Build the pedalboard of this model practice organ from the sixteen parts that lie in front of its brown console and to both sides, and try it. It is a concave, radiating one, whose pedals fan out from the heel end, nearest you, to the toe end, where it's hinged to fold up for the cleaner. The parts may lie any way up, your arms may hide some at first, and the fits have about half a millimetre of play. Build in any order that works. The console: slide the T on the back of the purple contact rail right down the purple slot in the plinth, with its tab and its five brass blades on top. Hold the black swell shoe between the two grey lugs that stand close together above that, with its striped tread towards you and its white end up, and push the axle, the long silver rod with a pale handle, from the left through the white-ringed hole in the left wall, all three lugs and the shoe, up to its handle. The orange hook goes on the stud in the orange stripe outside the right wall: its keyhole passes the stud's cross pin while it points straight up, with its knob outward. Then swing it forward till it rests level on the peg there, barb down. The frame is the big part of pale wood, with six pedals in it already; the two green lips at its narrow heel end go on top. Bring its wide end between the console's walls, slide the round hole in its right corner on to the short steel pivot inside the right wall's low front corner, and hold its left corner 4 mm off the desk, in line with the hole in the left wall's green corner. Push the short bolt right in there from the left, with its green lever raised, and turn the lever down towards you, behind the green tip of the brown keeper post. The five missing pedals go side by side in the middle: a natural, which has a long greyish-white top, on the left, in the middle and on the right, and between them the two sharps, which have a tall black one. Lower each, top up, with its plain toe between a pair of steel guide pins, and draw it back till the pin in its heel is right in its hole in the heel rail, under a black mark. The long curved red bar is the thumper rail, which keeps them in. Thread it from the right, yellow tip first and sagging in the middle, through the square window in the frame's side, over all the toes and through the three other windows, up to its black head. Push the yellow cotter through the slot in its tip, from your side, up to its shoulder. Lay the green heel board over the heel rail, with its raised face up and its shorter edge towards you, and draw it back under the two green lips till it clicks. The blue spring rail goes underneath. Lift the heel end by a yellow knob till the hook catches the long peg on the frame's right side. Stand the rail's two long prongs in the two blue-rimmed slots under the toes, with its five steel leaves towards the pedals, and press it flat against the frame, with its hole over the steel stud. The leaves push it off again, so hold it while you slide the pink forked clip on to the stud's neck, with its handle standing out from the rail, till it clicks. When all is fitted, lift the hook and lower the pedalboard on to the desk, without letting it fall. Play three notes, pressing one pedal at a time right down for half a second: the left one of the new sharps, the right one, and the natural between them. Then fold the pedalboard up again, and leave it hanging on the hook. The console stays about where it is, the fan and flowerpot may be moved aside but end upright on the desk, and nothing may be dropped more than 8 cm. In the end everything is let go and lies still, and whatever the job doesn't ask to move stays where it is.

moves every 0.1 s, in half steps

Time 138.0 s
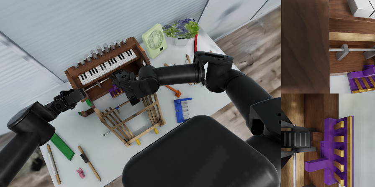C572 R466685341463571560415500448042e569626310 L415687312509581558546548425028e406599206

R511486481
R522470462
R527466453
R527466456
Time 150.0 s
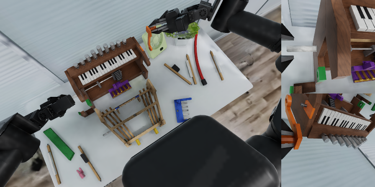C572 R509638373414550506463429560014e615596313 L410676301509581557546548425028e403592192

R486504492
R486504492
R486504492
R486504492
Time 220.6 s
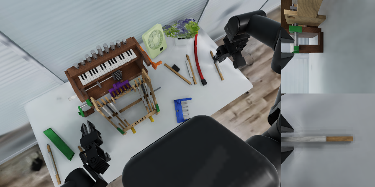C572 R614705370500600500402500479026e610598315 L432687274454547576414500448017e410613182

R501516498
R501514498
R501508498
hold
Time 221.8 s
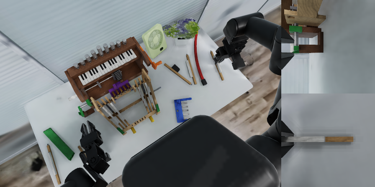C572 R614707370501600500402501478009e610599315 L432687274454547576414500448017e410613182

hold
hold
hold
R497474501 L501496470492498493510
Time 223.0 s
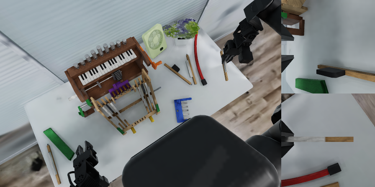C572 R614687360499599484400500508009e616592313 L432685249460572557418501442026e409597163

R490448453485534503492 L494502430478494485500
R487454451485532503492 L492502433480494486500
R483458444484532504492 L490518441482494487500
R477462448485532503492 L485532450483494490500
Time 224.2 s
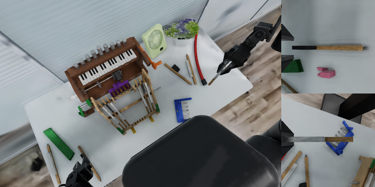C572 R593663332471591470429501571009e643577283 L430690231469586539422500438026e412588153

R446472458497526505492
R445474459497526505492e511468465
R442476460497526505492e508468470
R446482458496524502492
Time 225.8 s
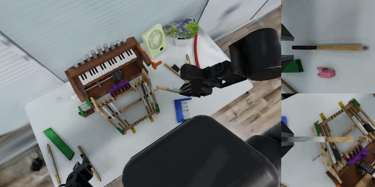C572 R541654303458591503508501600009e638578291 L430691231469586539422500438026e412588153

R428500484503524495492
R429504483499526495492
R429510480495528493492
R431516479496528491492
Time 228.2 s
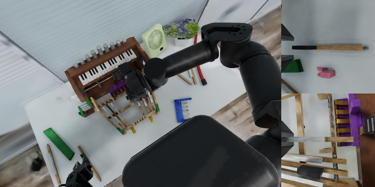C572 R493686304500600499589500545009e572603323 L430691231469586539422500438026e412588153

R500512504
R500512504
R501510503
R501504503e494490503
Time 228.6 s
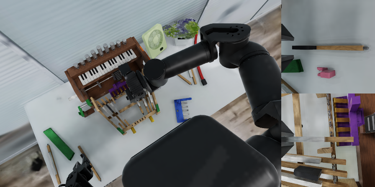C572 R493688305500600499589500545009e572603323 L430691231469586539422500438026e412588153

Re494490503
R499498506
hold
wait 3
R500504500501502498492
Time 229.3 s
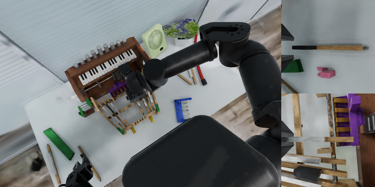C572 R492688305500600500589500545009e571602323 L430691231469586539422500438026e412588153

R501510498
R502516497
R503522499
R501528498
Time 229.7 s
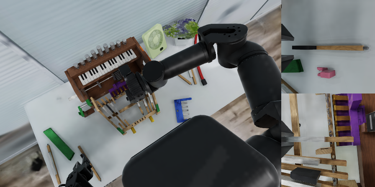C572 R492691305500600500590500544009e570603322 L430691231469586539422500438026e412588153

R501528498
R504526498e489502499
R503514499e491498500
R505504496
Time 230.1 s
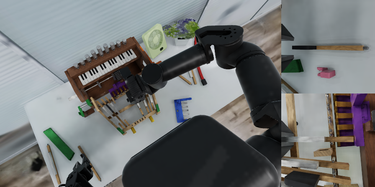C572 R493696304501600500589499545009e569604322 L430691231469586539422500438026e412588153

R505500491
R507500488
R507500488
R508500486
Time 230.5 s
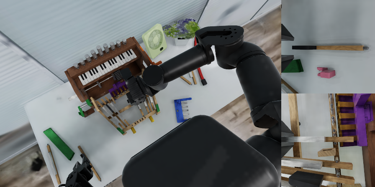C572 R493695303500600501590499544009e569604322 L430691231469586539422500438026e412588153

R508500486
R508502486
R507504488
R506504490
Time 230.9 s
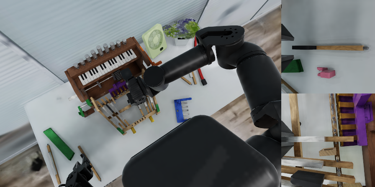C572 R494695303500600501590499544009e570604322 L430691231469586539422500438026e412588153

R506504490
R506504490
R506504490
R506504490
R505502491
R505502491
R505502491
R505504491
R505504491
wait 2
R500500500500500500514
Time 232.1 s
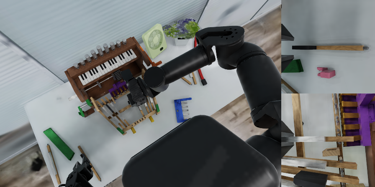C572 R494695301501600500590499544010e570605322 L430691231469586539422500438026e412588153

R500500500500500500506
hold
R495496509
R495496509
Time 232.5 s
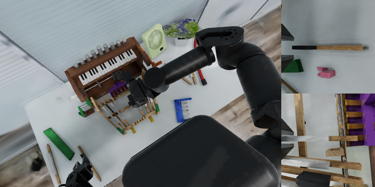C572 R495696300501600499590499545015e570605322 L430691231469586539422500438026e412588154

R496496507
R495496509
R495496509
R496496507
R496496507
R495496509
R495496509
R495496509
R496496507
R496496507
R496498507
R496496507
R495466504 L498514503
R495438504 L496530507
R491438508 L499532506
R493446508 L500524504
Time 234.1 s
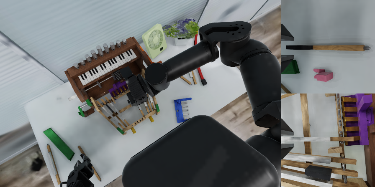C572 R495686300501600499589499545015e572601323 L429695232468586539422500437026e411591156

R496452507 L498518503
R494458506 L498516503
R494466506 L498514503
R495472504e497474505 L501512503
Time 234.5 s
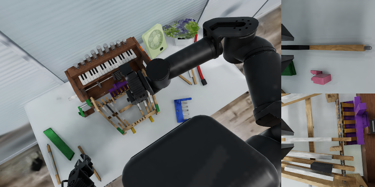C572 R495679300501600499589499545015e573598324 L429698233468586539422500438026e410593158

R496476507e494474506 L501508503
R498486508 L501510503
R497494505 L499512502
R498498503 L499514502
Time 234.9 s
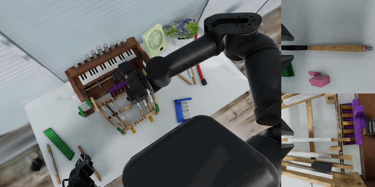C572 R494677301501600500589499545015e573595325 L428700233468586539422500438026e410594160

R498498503 L499514502
R498498503 L498514503
R498498503 L499508502
R498498503e494488503
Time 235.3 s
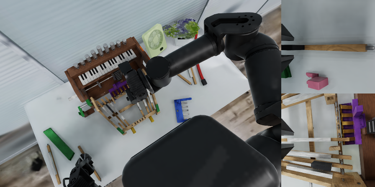C572 R494677301501600500590499544015e573595325 L428702234468586539422500438026e410596161

Re495488501
hold
hold
hold
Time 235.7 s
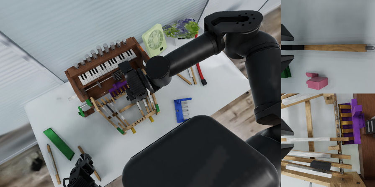C572 R494677301501600500590499544015e572594325 L428702234468586539422500438026e410596161

L503500499498502499474
L503500499498502499473
L499498502500500500485
L498498503500500500492
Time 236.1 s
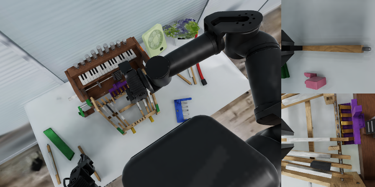C572 R494677301501600500590499544015e572593325 L429703233469587538421500438009e410596161

L498498503502500501492
L498498503502500501492
hold
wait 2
R529500510498498499500 L500474500
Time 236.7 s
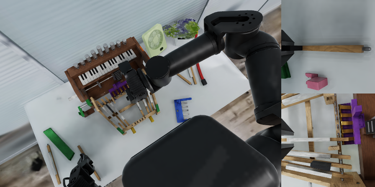C572 R495677301501600500589500545015e573593325 L429702234469587539421500438009e410595160

R555498520500496500500 L500450500
R561498526 L503434515
R553498521 L509432528
R545498519500498500500 L512434535502502501492
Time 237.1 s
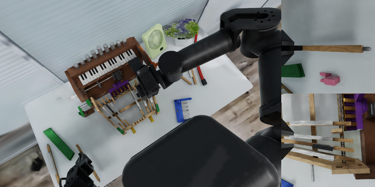C572 R506676305501600500589500546015e585591325 L431690236470587538421499438009e410591158

R553498521 L516444541
R564498525 L521450549
R569498528501498498500 L528456555503504499492
R568498527 L532458557
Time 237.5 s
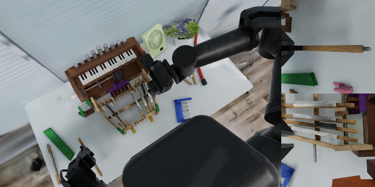C572 R519676310501600500588499548015e597589322 L435681244470588538421499439009e408592162

R568498527 L530462561
R569498525 L534466561
R569496525500500500500 L534468561
R568496527 L534470561504504500492
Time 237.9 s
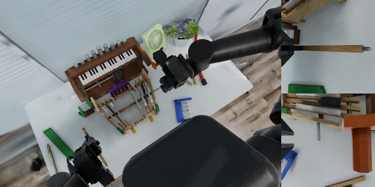C572 R532675315501600500587499549015e609586317 L442675256470587538420500440009e406597174

R569498528500500500500 L533472563
R569498528 L532474562
R570498531500500500500 L535476564502502501492e503534568
R568498530 L535478564e507534568
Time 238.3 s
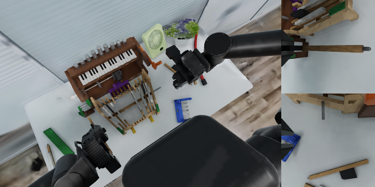C572 R546675320500600499586500550015e620585311 L449670268470587539420499440009e405602188

R568498530503500499500 L538484558
R569498528 L537486560501504498492
R569498528500498500500 L535484564
R570496531 L533484563
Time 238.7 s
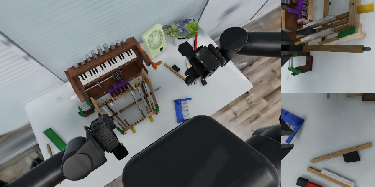C572 R560675324500600499585500552015e628584304 L456668279472587540419500442009e408607203

R541496521 L534488561
R513498510 L536490562
L536492562
L536494562502502501492
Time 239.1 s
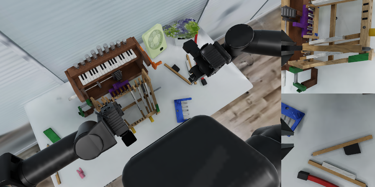C572 R563674326500600500586500551015e630584302 L464667291472587540418500442009e412609216

L534500561
L534506561500502500492
L534514558
L532520557502504501492
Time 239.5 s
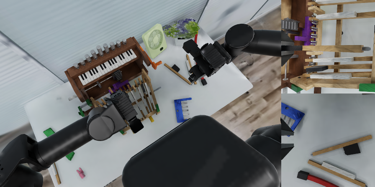C572 R563674326500600500586500552015e630584302 L471670303472587540418500443009e419611228

L519514531e518492533
L509524517e511496520
L506532517
L507536516
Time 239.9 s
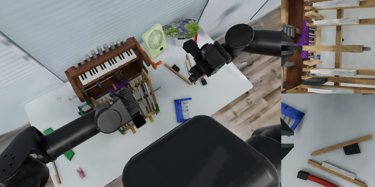C572 R563674326500600500586500552015e630584302 L473675308472587541417500444009e422612232

L505522507
L502520501
L500520500
L499522497
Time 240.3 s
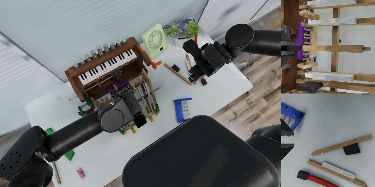C572 R563674326500600500586500552015e630584302 L474679309472587541417500444009e424613233

L500518500
L500516500
L500514500
L500514500
